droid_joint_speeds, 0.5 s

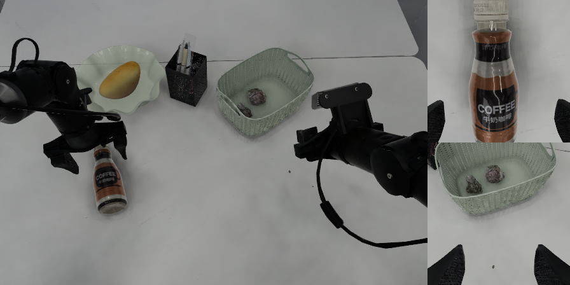R joints 18 81 -44 -3 15 3, 352 -194 178, 66 20 -73, 30 -96 0, 54. L joints -13 109 -76 -6 63 -28, 340 214 90, -9 -9 -99, 32 -95 6, 88. Camera 22 -14 695, 51 0 -86, 1 -100 0

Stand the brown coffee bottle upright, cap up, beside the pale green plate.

[0.00, 0.00, 0.00, 0.00, 0.00, 0.00, 0.45, 0.00, 0.14, 0.07, 0.00, -0.10, 0.00, 0.10]
